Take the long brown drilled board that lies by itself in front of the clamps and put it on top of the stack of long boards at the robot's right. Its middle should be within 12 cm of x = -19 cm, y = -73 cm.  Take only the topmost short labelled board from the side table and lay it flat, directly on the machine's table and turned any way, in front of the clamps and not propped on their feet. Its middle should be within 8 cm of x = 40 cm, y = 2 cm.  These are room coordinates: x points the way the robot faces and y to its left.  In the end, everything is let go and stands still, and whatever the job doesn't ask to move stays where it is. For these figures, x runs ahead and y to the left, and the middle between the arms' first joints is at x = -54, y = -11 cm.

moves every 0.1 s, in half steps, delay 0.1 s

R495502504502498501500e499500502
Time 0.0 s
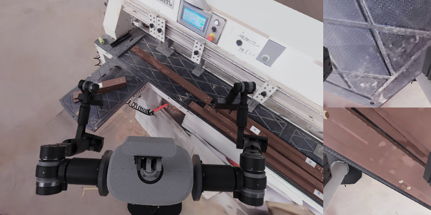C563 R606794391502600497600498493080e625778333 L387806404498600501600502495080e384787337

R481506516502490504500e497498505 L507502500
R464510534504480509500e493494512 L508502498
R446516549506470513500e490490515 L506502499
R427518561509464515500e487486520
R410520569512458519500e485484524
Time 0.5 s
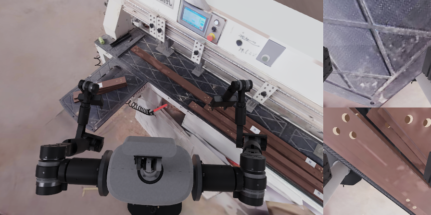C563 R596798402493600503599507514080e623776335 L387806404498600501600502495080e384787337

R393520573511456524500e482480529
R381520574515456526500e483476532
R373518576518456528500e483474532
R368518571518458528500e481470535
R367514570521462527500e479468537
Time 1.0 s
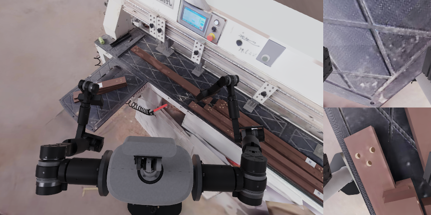C563 R564803423465593510581524554080e619770343 L387806404498600501600502495080e384787337

R374512570522466525500e479466537
R385514567523472524500e481464535
R400512570522480521500e482464533
R418514571523486516500e480462532
R436512576525492513500e484462530
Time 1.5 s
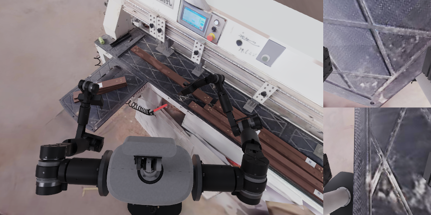C563 R536806443443579521561524576080e615761351 L387806404498600501600502495080e384787337

R458512575524496510500e486464527
R479512576525500506500e487466525
R494512574523506500500e486468522
R506510570520506498500e488470519
R512506560518506497500e489474517
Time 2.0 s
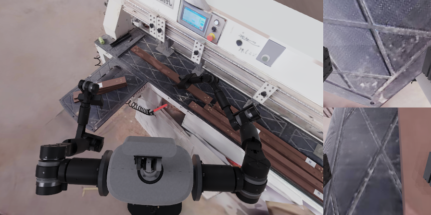C563 R532809464440570539561509578080e612753357 L387806404498600501600502495080e384787337

R516504550515506495500e493480512
R514504535512504496500e494484510
R506502520507502497500e497490505
R500502504e496498502
R494500499
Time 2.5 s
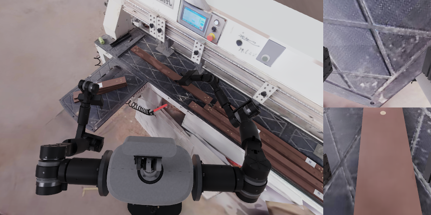C563 R536810473444567548565500576080e611749359 L387806404498600501600502495080e384787337

R495500497
R495502497
R495502497
R495500497
hold
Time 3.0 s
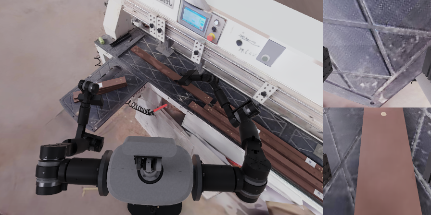C563 R536810473444567548565500576080e610749360 L387806404498600501600502495080e384787337

hold
R502506508e489500503
R502520520e463496510
R497524520e458494511
R493512507e475496506
R496500502
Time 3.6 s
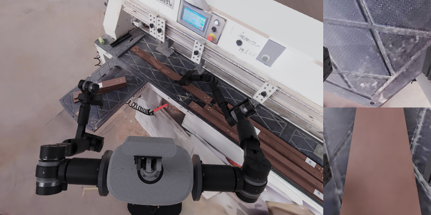C563 R536814475444568547564500577080e605749361 L387806404498600501600502495080e384787337

hold
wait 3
R502510501e491502499
R502528504e478506501
R501532503e477506500
R497516501e488502500
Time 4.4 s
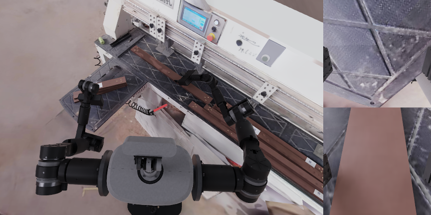C563 R536816477444567548564499577080e602748361 L387806404498600501600502495080e384787337

R498504499
hold
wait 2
R499508497
R498514496
R498512496499500502460
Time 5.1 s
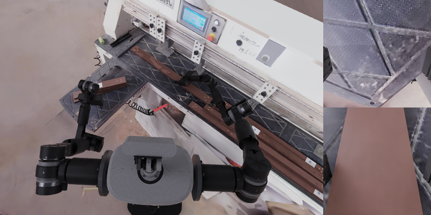C563 R536818476444567548564499577080e601749361 L387806404498600501600502495080e384787337

R498504499499500502460
R500500500500500500460
R500500500500500500460
R500500500500500500460
R500490500
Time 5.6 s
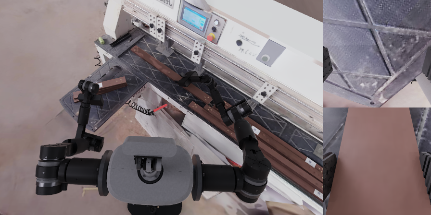C563 R536818476443567548564500577066e601749361 L387806404498600501600502495080e384787337

R500480500
R500464500
R502456501
R500444500
R497438498
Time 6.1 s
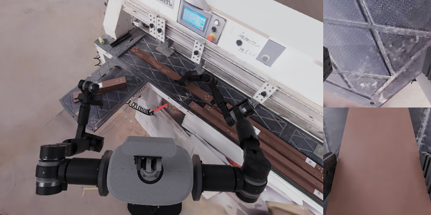C563 R535813475443568546564502576066e605749361 L387806404498600501600502495080e384787337

R484446483501504498490
R475456468498508496490
R469464459499506494490
R469464459500506496490
R473468467500504496490
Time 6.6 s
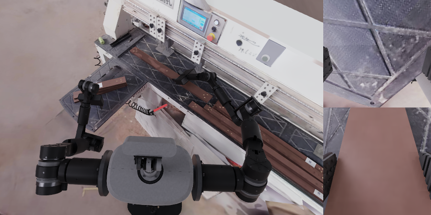C563 R528801467448570549570502571066e614745360 L387806404498600501600502495080e384787337

R478472475
R487484487
R497494498
hold
hold
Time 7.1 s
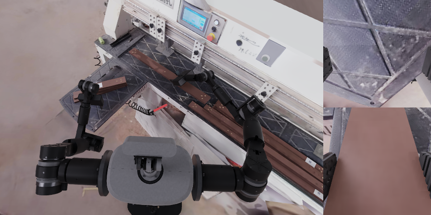C563 R526798463449571549570501571066e617744360 L387806404498600501600502495080e384787337

R499500494e501504498
R499504478497496501490e503524488
R507508462496490500490e506550475
R523512455497490498490e510568461
R543514454497492498490e515578450
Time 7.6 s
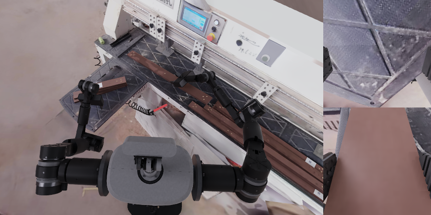C563 R528798457448572545566501575066e618751356 L387806404498600501600502495080e384787337

R567514457499494497490e517580442
R587518462500496493490e518576441
R594520467501500491490e516564444
R582516474500502493490e515550453
R557516481e508532468
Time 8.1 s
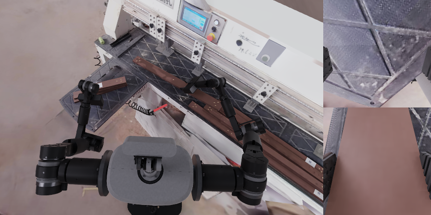C563 R548803447451576542563497578066e621767344 L387806404498600501600502495080e384787337

R523506493e504514486
R504502498
hold
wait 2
R505498496e501504494
R517496480500500504490e505518480
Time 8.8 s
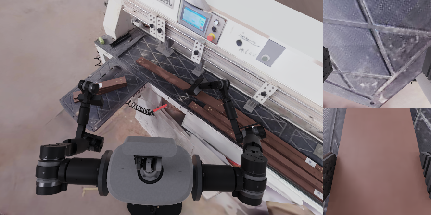C563 R551803446452577542563497577066e623772338 L387806404498600501600502495080e384787337

R534496460497500508490e512534458
R555496442496500510490e519548439
R574494426498500511490e524554423
R590496412500502507490e528556409
R601500403e531552401
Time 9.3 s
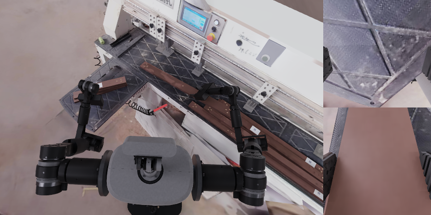C563 R566800430445573541563503578066e627781325 L387806404498600501600502495080e384787337

R602502396501500498490e531544401
R596504399501500494490e529536405
R580504409503500492490e526526417
R562504428503498492490e520518434
R539506453500498493490e513510461
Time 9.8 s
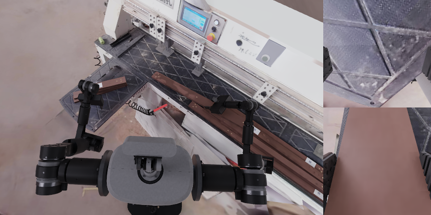C563 R587799406448574542561499579066e633790305 L387806404498600501600502495080e384787337

R516504482e505504484
R502500497
hold
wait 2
R519498493498502499490e509498494
R565490475494504499490e533490485
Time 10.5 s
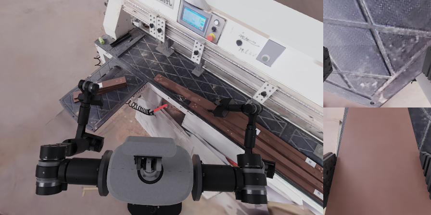C563 R590800404449575541562498579066e636790301 L387806404498600501600502495080e384787337

R621474450489506495490e564476474
R662454429486508492490e589458466
R677430412487508487490e603444463
R668410400486506484490e605432464
R647396401490502482490e600424468
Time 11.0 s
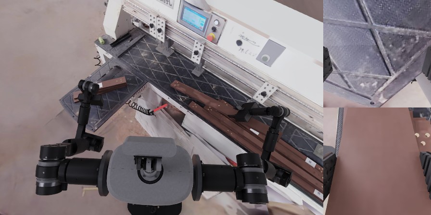C563 R623787386455582534565504576066e653781295 L387806404498600501600502495080e384787337

R616398408494498482490e587426474
R581416426496496483490e564438481
R547448454497496489490e539458491
R519478484e517482496
R504496498
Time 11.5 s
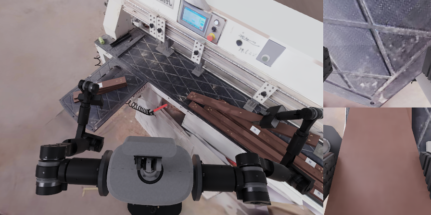C563 R645767367464589529563499578066e670767290 L387806404498600501600502495080e384787337

hold
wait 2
R503506499501500503490e495506497
R509524501503498507490e482524487
R517546499509498512490e466544474
R525568494510498518490e452560460
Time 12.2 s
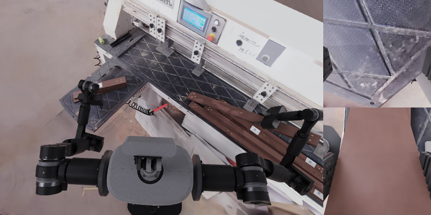C563 R648770368461586533561498579066e666771287 L387806404498600501600502495080e384787337

R531588484511500521490e441568451
R534600472511502521490e433568444
R534604460509504520490e431562441
R530598455507506516490e436550444
R521582459505506510490e447538453
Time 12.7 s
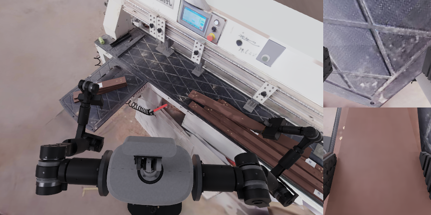C563 R657794362448575541561499579066e653785276 L387806404498600501600502495080e384787337

R511554471503504507490e465524469
R504522486e485510486
R500504496
hold
hold
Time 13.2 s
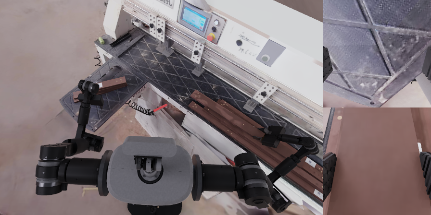C563 R658802357447573542563501577066e647789270 L387806404498600501600502495080e384787337

hold
R500508500e497502498
R500524500e491506492
R500528500e491506492
R499516497e494504494
R498504499
hold
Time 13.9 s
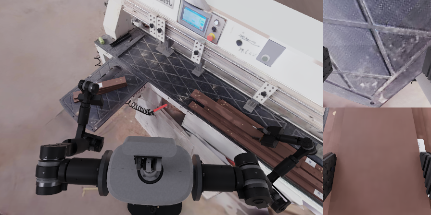C563 R658805358447573543563500578066e646790269 L387806404498600501600502495080e384787337

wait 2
R500502500
R500504500
R500506500
R500506500e514490478
R500500500
R500500500500500500490
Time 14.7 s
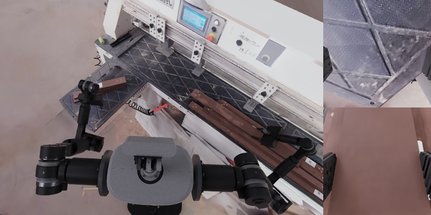C563 R658805358447572544563499577066e647789268 L387806404498600501600502495080e384787337

R500498504
hold
R500498500500500500516
R500500500500500500516
R500500500500500500511
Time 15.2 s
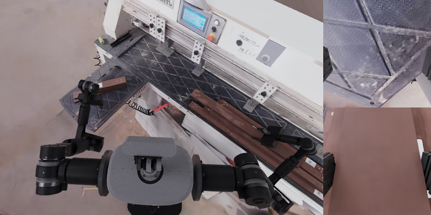C563 R658805358447572544563500577081e648789267 L387806404498600501600502495080e384787337

hold
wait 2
R504490498
R509482494
R515468488
R519456484e535474482
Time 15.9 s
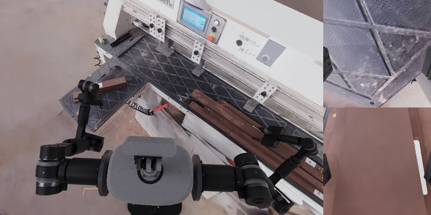C563 R660802357446572544563500577081e650787267 L387806404498600501600502495080e384787337

R521454485e542470479
R523458482
R521460485
R516464489
R509480494e516484489
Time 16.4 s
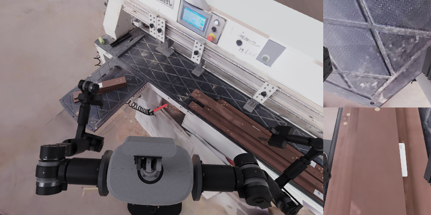C563 R664791353447572544563499577081e656782265 L387806404498600501600502495080e384787337

R504494498e510490487
R502502497
hold
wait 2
L500496507505506496500
L499492513509512494500
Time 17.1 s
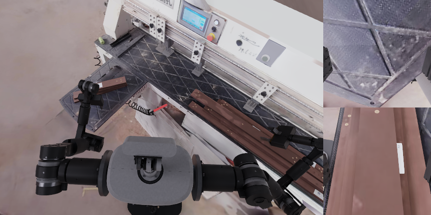C563 R665790353447572544563499577081e658781264 L387806404499600502600501494080e383787336

L496488518512518491500
L495484523515522488500
L491482525518524486500
L491482525518526486500e490502494
L490484524518526486500e493500496
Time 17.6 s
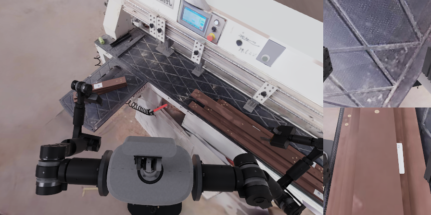C563 R665790353447572544563499577081e658781264 L388802410512598514596492473080e379787335

L495482527518524486500
L493482526518524486500
L493482526518524486500
L490482527518524486500
L490482527518526486500
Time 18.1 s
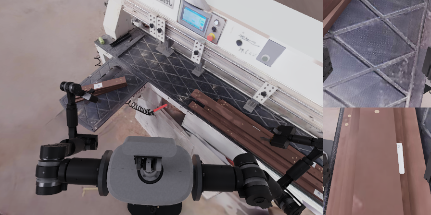C563 R665790353447572544563499577081e658781264 L387798417531592526584486448080e375787334

L489482526516524486500e490492508
L490482524516524486500e494490510
L495480527519524484500
L492482528518524486500
L490484527517524487500
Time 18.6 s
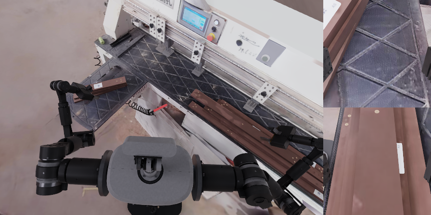C563 R665790353447572544563499577081e658781264 L386793424550581531566487426080e370785336

L490482527518526486500
L490480527517526484500
L490480527517524484500
L492480528518524486500
L492480528518524486500
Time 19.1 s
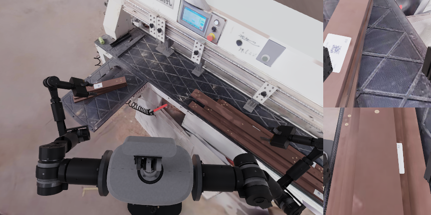C563 R665790353447572544563499577081e658781264 L385788431570566528541494409080e363779340

L492482524515520488500
L492486521511516490500
L495492511506510494500
L495496504
hold
